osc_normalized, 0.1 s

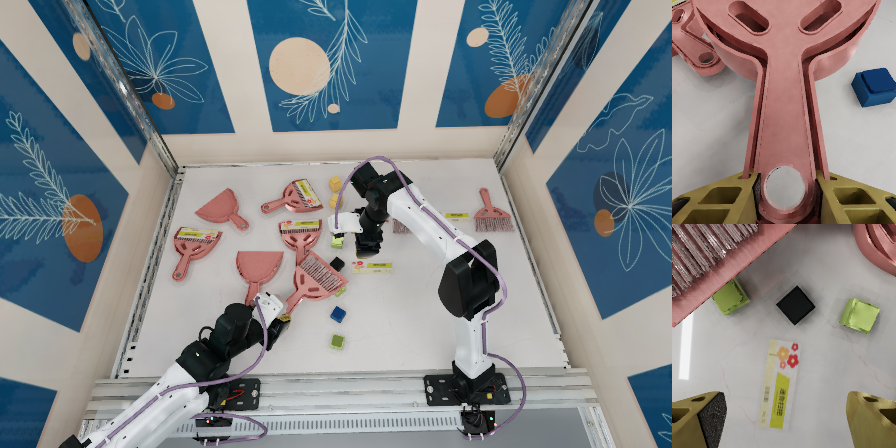R 338 -50 150, -1 30 -95, 99 14 3, 61. L 177 147 73, 59 -58 -56, -70 -72 0, 23. Camera -140 6 974, 55 0 -84, -2 -100 -1

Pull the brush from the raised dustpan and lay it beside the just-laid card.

[-0.082, 0.140, -0.017, 0.083, 0.028, 0.147, -0.13, 0.000, 0.000, 0.000, 0.000, 0.000, 0.000, 1.00]
